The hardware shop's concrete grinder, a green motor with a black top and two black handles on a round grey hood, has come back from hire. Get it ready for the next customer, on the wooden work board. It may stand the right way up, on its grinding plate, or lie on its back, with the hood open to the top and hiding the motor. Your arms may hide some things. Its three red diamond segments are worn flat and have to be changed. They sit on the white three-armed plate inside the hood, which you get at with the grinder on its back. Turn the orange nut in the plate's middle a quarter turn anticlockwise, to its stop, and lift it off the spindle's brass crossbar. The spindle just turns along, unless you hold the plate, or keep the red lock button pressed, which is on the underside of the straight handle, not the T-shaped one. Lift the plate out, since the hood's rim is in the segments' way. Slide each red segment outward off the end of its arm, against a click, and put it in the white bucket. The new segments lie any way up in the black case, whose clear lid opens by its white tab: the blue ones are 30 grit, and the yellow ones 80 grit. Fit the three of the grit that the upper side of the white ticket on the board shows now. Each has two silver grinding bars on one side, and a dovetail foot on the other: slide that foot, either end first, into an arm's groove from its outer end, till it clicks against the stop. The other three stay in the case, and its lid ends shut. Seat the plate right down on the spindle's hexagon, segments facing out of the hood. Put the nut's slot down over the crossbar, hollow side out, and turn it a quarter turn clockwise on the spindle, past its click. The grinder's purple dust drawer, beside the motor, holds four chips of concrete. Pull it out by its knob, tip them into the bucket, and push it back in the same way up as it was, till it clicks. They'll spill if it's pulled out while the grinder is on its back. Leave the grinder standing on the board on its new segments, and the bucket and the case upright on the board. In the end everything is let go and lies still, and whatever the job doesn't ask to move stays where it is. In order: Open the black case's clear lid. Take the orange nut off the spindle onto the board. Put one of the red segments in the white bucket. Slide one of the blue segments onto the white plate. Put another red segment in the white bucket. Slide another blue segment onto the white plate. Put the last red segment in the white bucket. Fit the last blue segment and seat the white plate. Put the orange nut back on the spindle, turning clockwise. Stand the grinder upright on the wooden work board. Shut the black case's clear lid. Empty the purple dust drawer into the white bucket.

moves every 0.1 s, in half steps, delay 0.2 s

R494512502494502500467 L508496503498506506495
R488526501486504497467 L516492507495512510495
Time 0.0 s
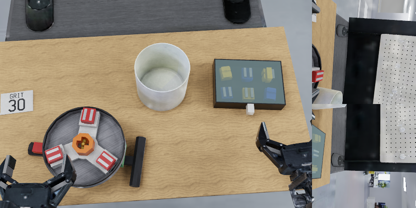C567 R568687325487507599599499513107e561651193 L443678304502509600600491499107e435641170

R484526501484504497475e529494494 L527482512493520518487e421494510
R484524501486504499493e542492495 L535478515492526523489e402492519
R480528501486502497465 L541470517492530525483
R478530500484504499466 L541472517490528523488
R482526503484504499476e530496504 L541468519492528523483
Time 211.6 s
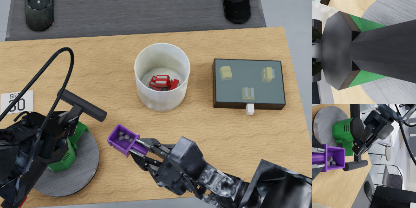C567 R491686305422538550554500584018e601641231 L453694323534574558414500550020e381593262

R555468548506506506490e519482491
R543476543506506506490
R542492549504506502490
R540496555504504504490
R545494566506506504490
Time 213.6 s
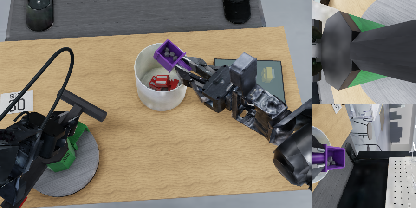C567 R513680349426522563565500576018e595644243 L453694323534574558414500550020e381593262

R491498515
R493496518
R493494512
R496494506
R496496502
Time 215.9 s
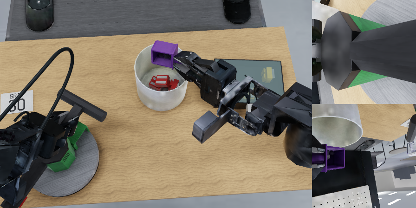C567 R511681353427521565490403521018e598637254 L453694323534574558414500550020e381593262

R498494500579476432490
R496494498579476432490
R496496496579476432490
R496496496577478431490
R500500500543488461490
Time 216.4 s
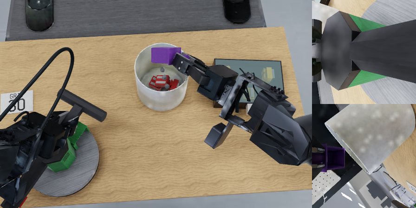C567 R511681354427521564438442448018e600634256 L453694323534574558414500550020e381593262

R502500500511496493490
R502498500468510532490
R500500500431520561490
R494496496421522570490
R496492498423522570490e490522477
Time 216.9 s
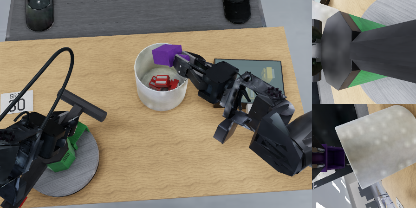C567 R512681354427522565434451442018e600633257 L453694323534574558414500550020e381593262

R498492498423522570490e486524477
R502496500420524572490
R506500502423524570490
R504502502421524570490
R504504500421524568490
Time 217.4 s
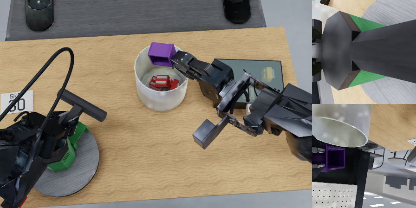C567 R510680353426521564482402512018e598638253 L453694323534574558414500550020e381593262

R504504500421524568490
R504504498421524570490
R504504498421526570490
R500500496421524570490
R498496496421522570490
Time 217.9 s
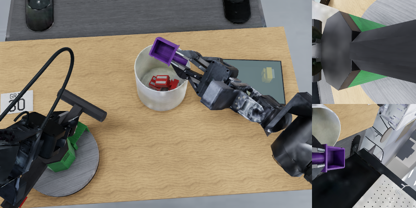C567 R511681354426521564546446571018e592644247 L453694323534574558414500550020e381593262

R510490471453512539490e495514456
R520484443487500507490e526498444
R527488430496496498490
R517494457
R508494452498498498490
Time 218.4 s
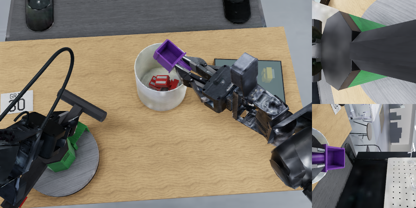C567 R514679347426523563564500576018e592647237 L453694323534574558414500550020e381593262

R505490436498496496490
R507494430496496496490
R491496433496496496490
R475498430494494496490
R467498431496494496490
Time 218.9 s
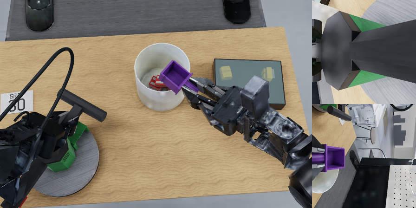C567 R516677333425526561563499578018e600643228 L453694323534574558414500550020e381593262

R463500435496494496490
R457502435494494496490
R455500434496494496490
R450508438496494496490
R446518442494494496490
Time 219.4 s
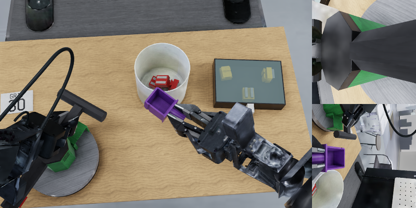C567 R507677318424531557559499581018e603641222 L453694323534574558414500550020e381593262

R453514452496494498490
R450522464496494498490
R446536472496496496490e462528495
R451534478496496498490e462526497
R453540486496496498490
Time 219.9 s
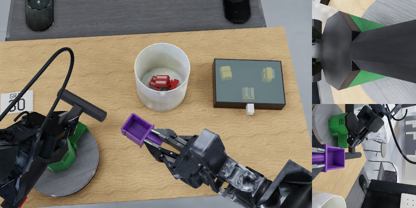C567 R495682307423536552555499583018e599643220 L453694323534574558414500550020e381593262

R452550496496496496490
R448554496494494496490
R454552499496496496490
R462548501
R468540502498498498490
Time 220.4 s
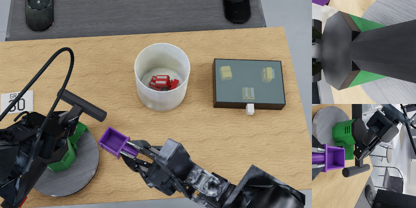C567 R483693304422540548552500585018e589650222 L453694323534574558414500550020e381593262

R476534502
R480524503498498498490
R486522501
R492518503
R494518502
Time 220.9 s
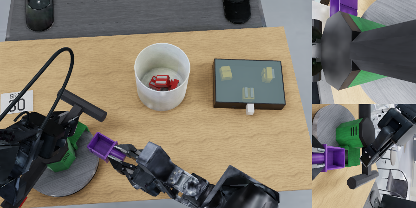C567 R476702305422542546551500586018e581653225 L453694323534574558414500550020e381593262

R494516502
R494514502
R496514502
R496512502
R498508500
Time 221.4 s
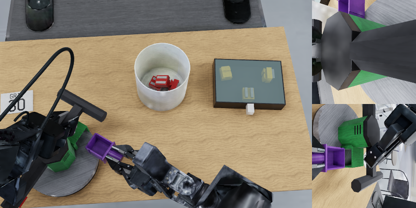C567 R475706306422542546551500586018e579654226 L453694323534574558414500550020e381593262

hold
hold
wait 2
R489502507
R481500515500498502490
R483500513
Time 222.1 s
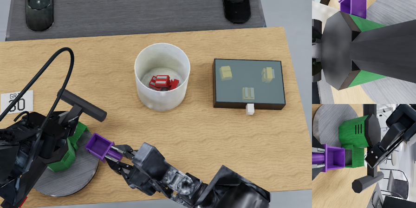C567 R474707306422542546551500586018e578654227 L453694323534574558414500550020e381593262

R489500509
R489500507
R489500507
R492500505
R492500505
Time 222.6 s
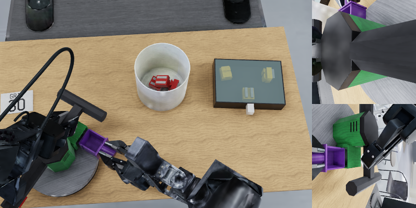C567 R470707309421541545550500587018e575655229 L453694323534574558414500550020e381593262

R492500505
R490500505
R487498507
R492498505
R496500502e503498512
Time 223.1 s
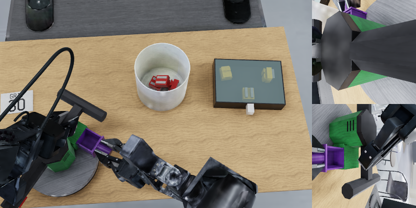C567 R468707310421541545550501587018e573655231 L453694323534574558414500550020e381593262

Re507498511
hold
hold
hold
R487498509
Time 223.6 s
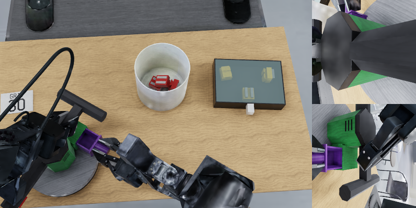C567 R467707310421541545550500587018e572655233 L453694323534574558414500550020e381593262

R477498516
R473498516
R477498512
R481498511
R485498511e494498522
R485498509e496496524
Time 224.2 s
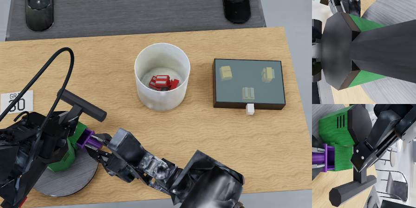C567 R462707313421541545550501587018e568656235 L453694323534574558414500550020e381593262

R485498509
R485498509
R487498507
R494498504
R496498502
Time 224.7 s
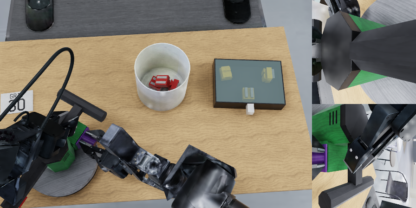C567 R459707315421541545550500587018e566656239 L453694323534574558414500550020e381593262

hold
Re503498508
Re503498508
hold
hold
L504500500
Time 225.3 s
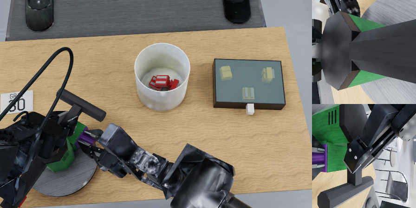C567 R458707315421542545550500587018e566655240 L452694323534574559414500550020e381592262

L504500500
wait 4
R500498502500500500525 L504500498498500500527
R500498502500500500525 L504500498498500500527
R500498502500500500521 L506496502502502498523
R500500500500500500506 L509490509504502496507
L509490509
L509488511
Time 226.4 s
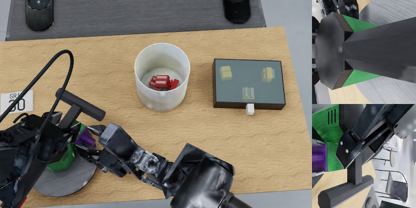C567 R458707315421542545550500587041e566655240 L452696322533575557414500550045e381592262

L509488509
L509488509
R513490493 L504460500
R525480486 L499432492
R525480486 L500432496
R540458475 L499428490
R561436462 L492418477
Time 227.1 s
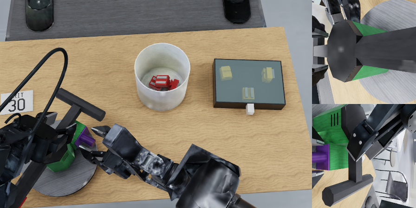C567 R461705314421542545550500587042e571655239 L450690319533575557414500550046e377589257

R570428475498500498500 L488410473
R565430491496500494500 L488410471
R556446526495500488508 L499440486
R549466548493500483508 L508470505
R542472559493500483506 L507486509
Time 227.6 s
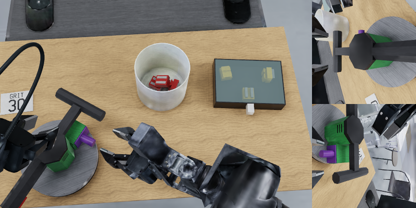C567 R476692309423547543550501587043e585650236 L446673311533575557414500550046e370583242

R542474561493500483508 L507488509
R541476563493500483507 L507488509
R543476565493502481505 L507488509
R527484542497502490500 L507488509
R525484542495500490507 L507488509
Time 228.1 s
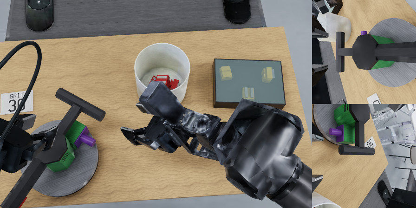C567 R488688322432563538550501587055e587647248 L446672311533575557414500550046e369583240

R535490549489500483507 L508490507
R543478569493500481505 L506494504
R523482544497500490500 L502496502
R527488540495500488507 L502498502
R535492545489500483507
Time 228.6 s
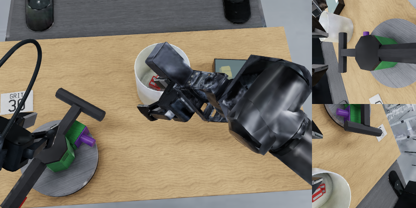C567 R496685334441573534550500587063e585641261 L446671311534574558414500550046e369583240

R540482561493502483505
R523484542497500490500
R522490532497500490507
R522494530495500490507
R520490532495500490505
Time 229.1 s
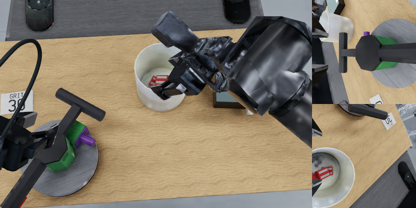C567 R504683343450582528550500587070e583634272 L447671312534574558414500551046e369583240

R516492525497500492500
R512494521498500494500
R511496515498500494500
R509496513
R509496513498500496500
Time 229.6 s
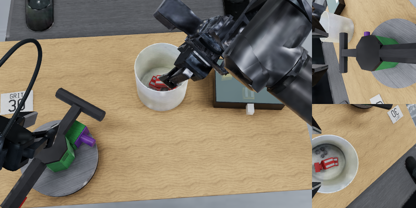C567 R508682349456586525550500587076e582628278 L447671312534574558414500551046e369583240

R511498515e501476518
R509496515498500496500e501476518
R509496511
R504498504
hold
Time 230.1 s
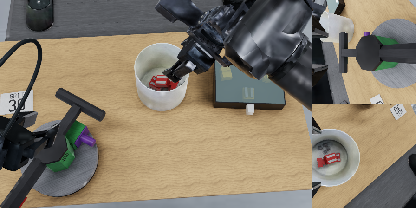C567 R510681352459588524550500587076e582625281 L447671312534574558414500551046e369583240

hold
hold
hold
hold
hold
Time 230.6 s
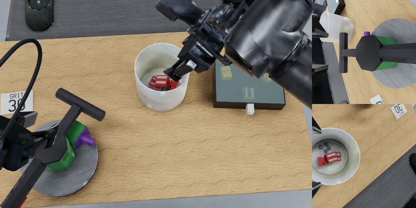C567 R510681352459588523550500587076e582624282 L447671312534574558414500551046e369583240

hold
hold
hold
hold
hold
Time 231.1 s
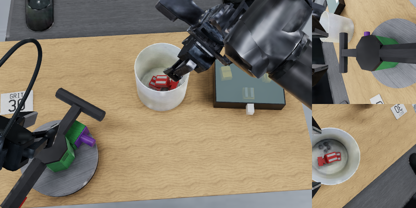C567 R510681352459588524550500587076e582624282 L447671312534574558414500551046e369583240

hold
hold
hold
hold
hold
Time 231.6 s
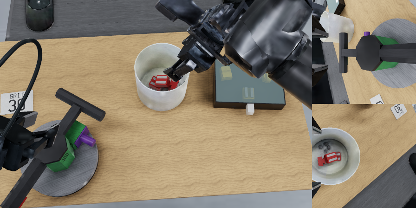C567 R510681352459588524550500587076e582624282 L447671312534574558414500551046e369583240

done
